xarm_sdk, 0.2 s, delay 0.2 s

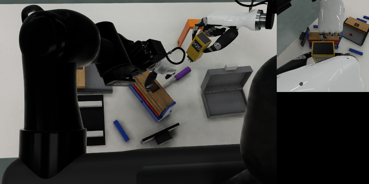R 434 -120 221, -44 62 -65, 81 58 0, 39, tips -36 115 223, -30 170 204, -40 120 159, -60 125 150, -80 130 142. L 360 -8 121, -27 -7 -96, 56 -82 -10, 70, tips 35 101 227, 27 186 205, 41 123 159, 61 128 151, 82 134 144. Camera 5 181 879, 39 -16 -91, -6 -99 14
right.set_servo_cartesian([434.4, -120.5, 221.3, -179.7, -49.6, 125.2])
right.set_gripper_position(343)
right.move_thumb(-36.0, 115.3, 223.0)
right.move_index(-29.6, 170.3, 204.5)
right.move_middle(-39.6, 120.0, 158.6)
right.move_ring(-60.1, 125.1, 150.1)
right.move_little(-80.3, 130.0, 142.2)
left.set_servo_cartesian([360.2, -7.7, 120.6, -174.3, 15.0, 36.0])
left.set_gripper_position(642)
left.move_thumb(35.2, 100.5, 226.5)
left.move_index(26.9, 186.0, 204.6)
left.move_middle(40.9, 122.6, 159.0)
left.move_ring(61.3, 127.7, 150.8)
left.move_little(81.6, 134.4, 144.4)

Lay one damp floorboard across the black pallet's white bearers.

right.set_servo_cartesian([434.4, -120.7, 221.0, -179.8, -49.6, 125.2])
right.set_gripper_position(0)
right.move_thumb(-35.9, 114.8, 223.1)
right.move_index(-29.7, 169.9, 204.5)
right.move_little(-80.2, 129.9, 142.1)
left.set_servo_cartesian([359.0, -8.4, 94.5, -174.3, 14.9, 35.8])
left.set_gripper_position(679)
left.move_thumb(35.2, 100.7, 226.5)
left.move_index(27.1, 185.4, 204.8)
